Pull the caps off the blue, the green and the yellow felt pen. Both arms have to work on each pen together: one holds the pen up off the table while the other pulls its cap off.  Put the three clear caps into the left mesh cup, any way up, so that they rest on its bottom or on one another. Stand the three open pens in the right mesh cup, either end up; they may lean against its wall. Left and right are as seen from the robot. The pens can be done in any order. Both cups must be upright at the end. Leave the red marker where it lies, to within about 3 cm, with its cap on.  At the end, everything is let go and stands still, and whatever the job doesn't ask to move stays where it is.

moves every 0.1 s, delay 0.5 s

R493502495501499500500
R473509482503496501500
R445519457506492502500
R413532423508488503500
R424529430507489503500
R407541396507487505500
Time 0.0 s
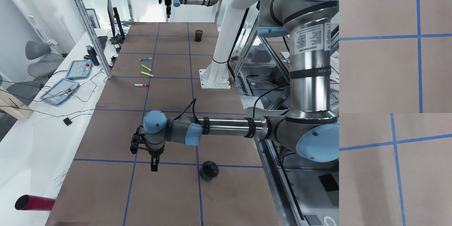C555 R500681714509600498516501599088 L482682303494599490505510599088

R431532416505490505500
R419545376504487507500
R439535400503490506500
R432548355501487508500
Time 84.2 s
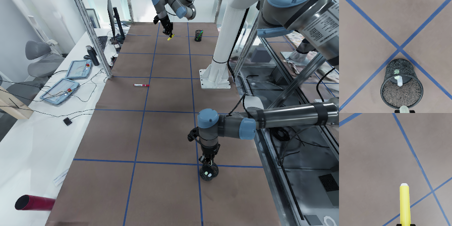C555 R506671583540591508549471582013 L550689302521595477575500567015

R546521591494488486490
R553518594493489485490
R559514594491489484490
R567511599490489483490
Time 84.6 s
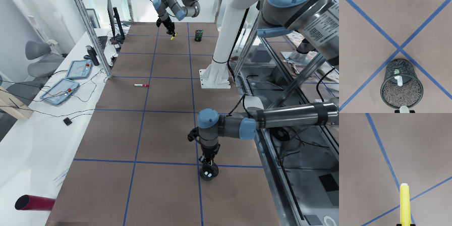C555 R514680608550586513534467588013 L550689302521595477575500567015

R575508602488489482490
R580504599487490482490
R582500593486491483490
R582496585485493484490
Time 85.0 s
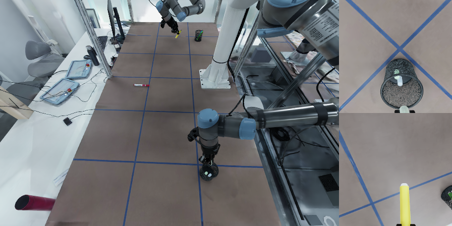C555 R527686633560579514520469593013 L550689302521595477575500567015

R580492576485494485490
R576490567485495487490
R571489558486496488490
R564488550487497490490
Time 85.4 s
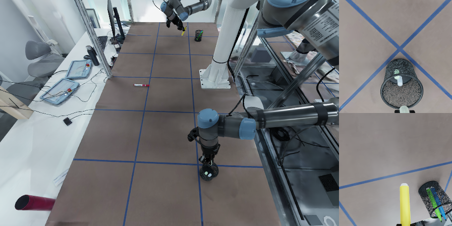C555 R545688657570571513507476597013 L550689302521595477575500567015

R556488541489498491490
R547489533490499493490
R538491525492499495490
R527493517494499496490
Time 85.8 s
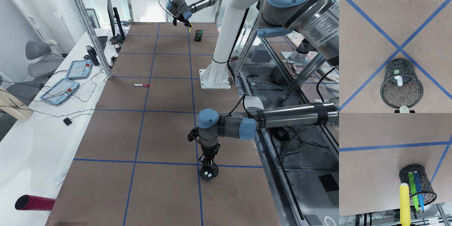C555 R564686675577563508500487599014 L550689302521595477575500567015

R517496511496499498490
R509497506
R504498503
R502499501
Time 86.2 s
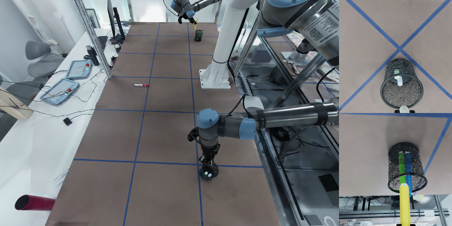C555 R577684685582557504497497600014 L550689302521595477575500567015

hold
hold
hold
hold
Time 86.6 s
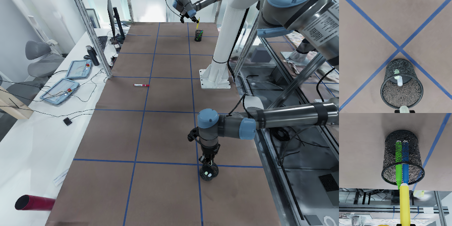C555 R582683687583556503497500600014 L550689302521595477575500567015

R500503499500500502490 L500503499
R502505500500501504490 L500506499501500501490
R505510500500501509490 L501511498503500502490
R507514500500501512490 L502516497504500502490
R509516500500500515490 L503519496505499502490
R510518500500500516490 L504521496505499502490
R508519500500500514490 L504522496505499502490
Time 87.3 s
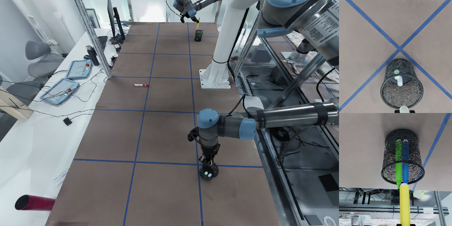C555 R582683687582557503497500600014 L550689302521595477575500566015

R507520499499500511490 L504522496506499502490
R504520499499500507490 L504522496506500502490
R503521499500500504490 L504522496506500502490
R502522500 L504522496506500503490
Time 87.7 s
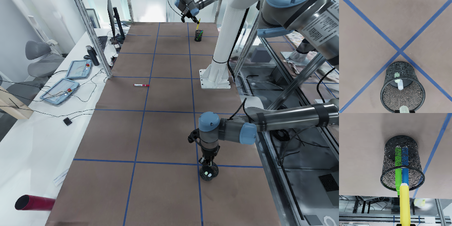C555 R583686688576565502497500600014 L550693302519596480575499567015

R502522500 L503523497506500503490
R501523501 L503523498507499504490
R501523501 L503523499508499504490
R501523501 L504523500509499504490
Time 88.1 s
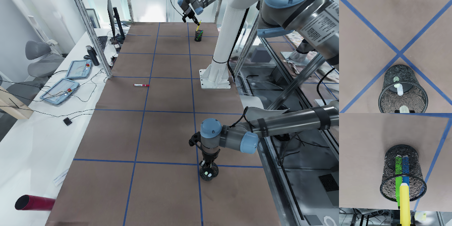C555 R585691687570572502497500600014 L551698301517597485574497567015

R501523501 L504523500509499504490
R500523500 L504523500509500504490
R500523500 L503523500509500503490
R500523500 L503522501509500503490
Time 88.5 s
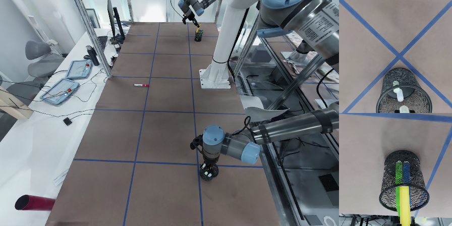C555 R585696687569572502497500600013 L552703300515598490574495567015

R500523500 L503522501509500503490
R500521499 L503521501508499503490
R500520499 L503519501506499503490
R500516499 L502516501504500502490
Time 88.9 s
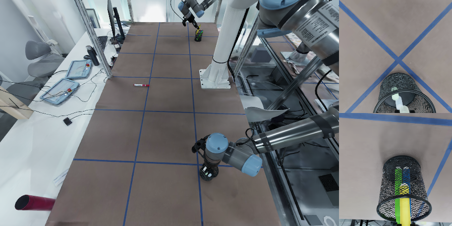C555 R585702688569572502497500600013 L553709300511599498574493567015

R500513500 L501513501
R499509500500500500514 L500509501501500501514
R499506500500500500507 L500506501501500500505
R499504500500500500506 L500503500500500500505
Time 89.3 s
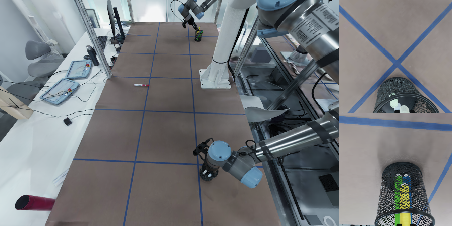C555 R585707688569572502497500600014 L553714300509599505574490566015

R500502500500500500506 L500502500500500500505
R500502500500500500506
hold
R496493499 L498491500497500499500
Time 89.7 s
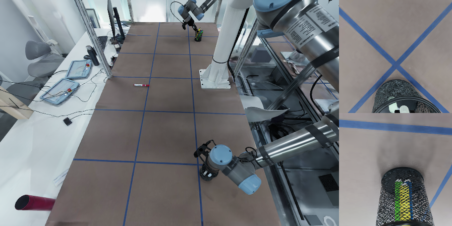C555 R585709688569572502497500600013 L554717300508599507574490566015

R491485499 L497482500494500497500
R483471499 L495464500488501495500
R476458499 L495450499483501492500
R471449499 L493440502479501490500
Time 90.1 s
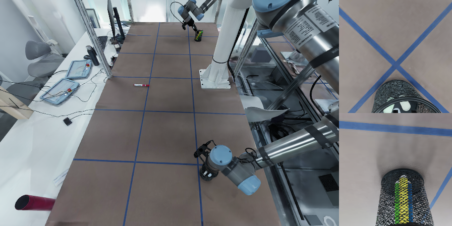C555 R585710688569572502497500600020 L554717300508599507574490566020

R469443499 L491434505476501489500
R466441499500500500540 L488432512479501490540
R464440499500500500540 L485432518483500492540
R467447499500500499540 L485441519489500495540
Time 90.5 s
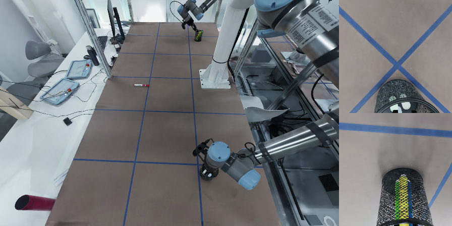C555 R583706687569572502497500600020 L552712300510599500574492566020

R471454499499500499540 L485450520494500497540
R480468499499500499540 L489465515497500498540
R488479500499500500540 L493478510499500499540
R494488500500500500529 L496487506500500499529
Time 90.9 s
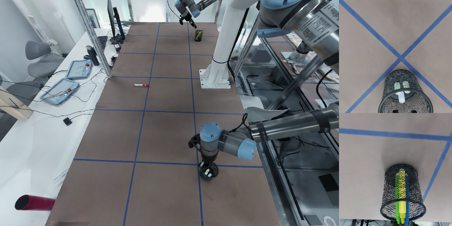C555 R574693687569572503497500600020 L549698302518597482575499567020

R498493500500500500529 L498493503500500500529
R499496500500500500524 L499496501500500500523
R500497500500500500513 L500498501500500500510
hold
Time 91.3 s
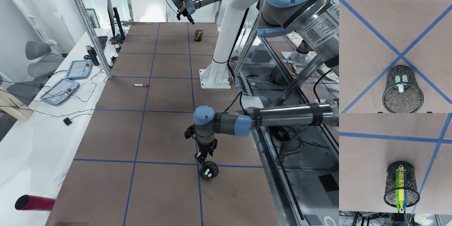C555 R568683687570572502497500600060 L546687306520595477575500567060

hold
hold
hold
hold
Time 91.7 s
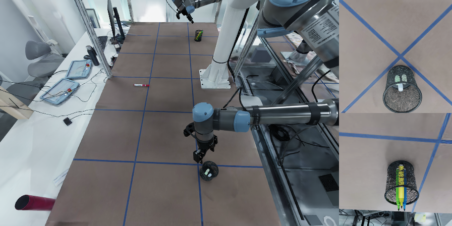C555 R567682687569572502497500600088 L545685307521595477575500567088

hold
hold
hold
hold
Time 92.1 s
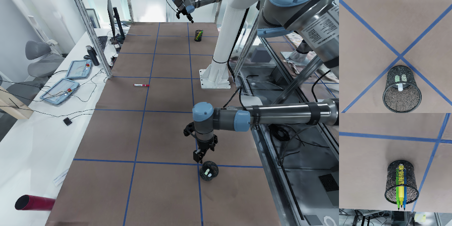C555 R567681687569572502497500600088 L545685307521595477575500567088

hold
hold
hold
hold
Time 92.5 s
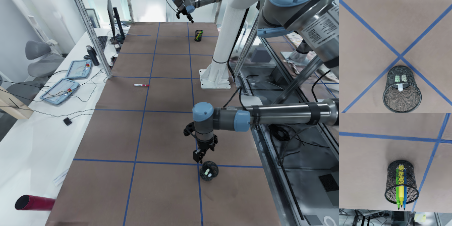C555 R567681687569572502497500600088 L545685307521595477575500567088

hold
hold
hold
hold
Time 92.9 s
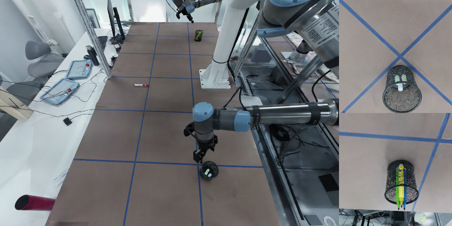C555 R567682687569572502497500600088 L545685307521595477575500567088

done
